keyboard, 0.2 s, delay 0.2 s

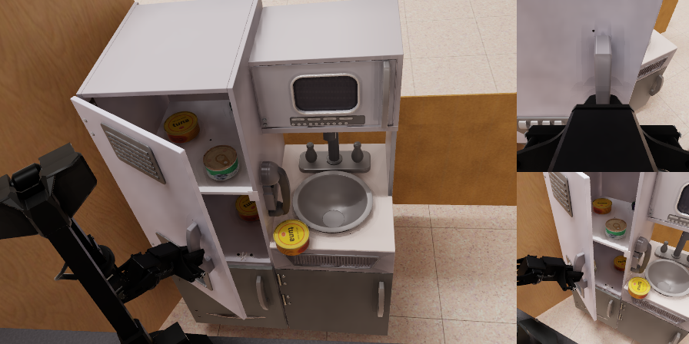R -210 652 449, 51 57 64, 78 0 -62, 11. Camera 891, -11 72 69, 99 15 0

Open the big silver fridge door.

> a5 f6 s6 k5 q4 j6 z32
